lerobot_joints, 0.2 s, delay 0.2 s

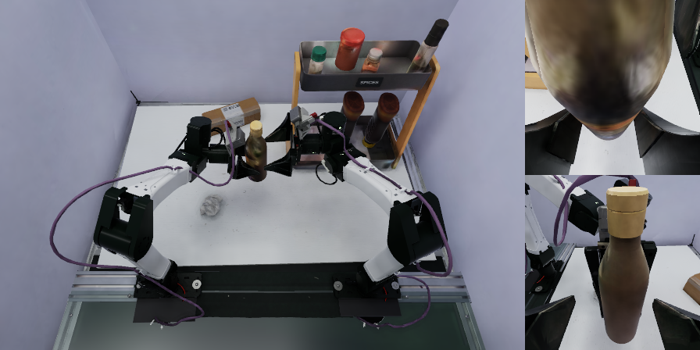R joints 23 91 65 19 -67 -5, 313 3 275, -1 100 -2, 100 0 -2, 94. L joints -20 92 60 5 66 24, 326 35 204, 6 -99 -16, -100 -7 1, 59. Camera -161 19 949, 51 0 -86, 0 -100 0
{"right_j1.pos": 23.1, "right_j2.pos": 90.9, "right_j3.pos": 64.9, "right_j4.pos": 18.6, "right_j5.pos": -66.9, "right_j6.pos": -5.1, "right_grip.pos": 99, "left_j1.pos": -20.4, "left_j2.pos": 92.0, "left_j3.pos": 60.2, "left_j4.pos": 5.1, "left_j5.pos": 66.1, "left_j6.pos": 24.1, "left_grip.pos": 62}

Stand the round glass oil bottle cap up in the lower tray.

{"right_j1.pos": 26.3, "right_j2.pos": 94.0, "right_j3.pos": 68.2, "right_j4.pos": 19.6, "right_j5.pos": -62.3, "right_j6.pos": -5.1, "right_grip.pos": 100, "left_j1.pos": -20.4, "left_j2.pos": 92.0, "left_j3.pos": 60.2, "left_j4.pos": 4.9, "left_j5.pos": 66.0, "left_j6.pos": 24.1, "left_grip.pos": 19}
